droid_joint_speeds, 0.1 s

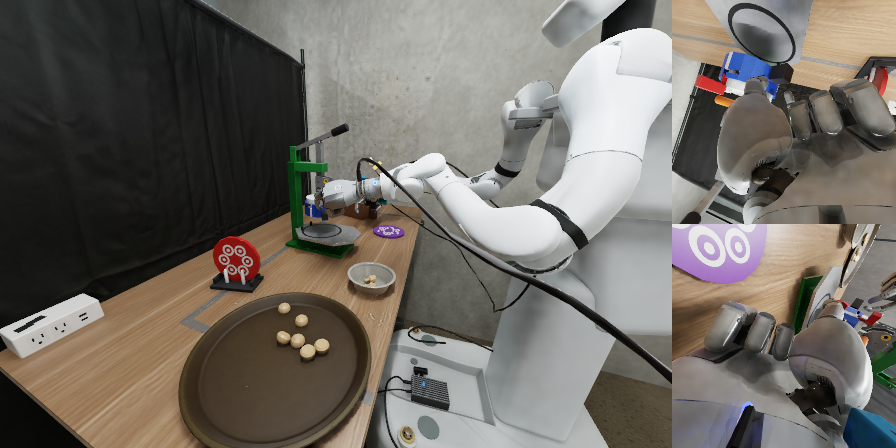R joints -61 -21 14 -105 -12 -24 57, 508 -213 113, 2 93 -37, -79 24 56, 65, tips -29 -119 246, -25 -197 247, -3 -140 142, 17 -141 135, 35 -148 125. L joints 41 34 44 -133 17 73 13, 571 76 190, 43 -46 -78, 76 65 3, 35, tips -62 143 224, -60 188 225, -30 149 127, -9 151 124, 10 157 116. Camera 279 780 407, 33 -88 -34, -94 -35 -1

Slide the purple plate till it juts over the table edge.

[-0.40, -0.29, -0.06, -0.22, -0.14, 0.33, -0.31, 0.18, -0.011, 0.026, -0.003, -0.012, -0.031, -0.001, 0.000, 0.000, 0.000, 0.000, 0.000, 0.000, 0.000, 0.000, 0.000, 0.06, 0.61, -0.13, -0.45, -0.01, -0.08, -0.22, 0.61, 0.000, 0.000, 0.000, 0.000, 0.000, 0.000, 0.000, 0.000, 0.000, 0.000, 0.000, 0.000, 0.000, 0.000, 0.000]
